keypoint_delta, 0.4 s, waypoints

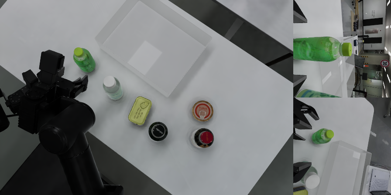R -215 799 210, 22 76 61, 94 0 -35, 67. L -260 956 280, 74 25 62, 64 0 -77, 96. Camera 1027, 0 98 18, 100 0 0

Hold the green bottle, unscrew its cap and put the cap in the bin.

R501501500506499499498498501 L505502505498501503503500496
